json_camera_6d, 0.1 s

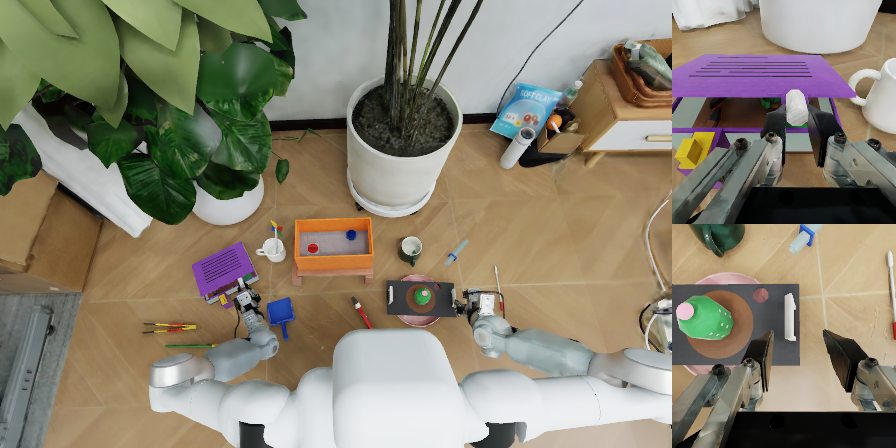R 448 274 1313, 4 -10 99, 100 3 -3, 44. L -365 230 1431, -42 -59 69, 89 -43 17, 16. Camera 1506, -2 -41 -91
{"right": {"position": [0.448, 0.274, 1.313], "rotation": [0.031, -0.995, -0.100, 0.999, 0.034, -0.034], "gripper": 0.044}, "left": {"position": [-0.365, 0.230, 1.431], "rotation": [-0.195, -0.685, -0.702, 0.887, -0.429, 0.172], "gripper": 0.016}}

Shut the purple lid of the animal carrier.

{"right": {"position": [0.448, 0.273, 1.313], "rotation": [0.031, -0.995, -0.098, 0.999, 0.035, -0.036], "gripper": 0.044}, "left": {"position": [-0.365, 0.250, 1.459], "rotation": [-0.165, -0.644, -0.747, 0.883, -0.433, 0.179], "gripper": 0.009}}
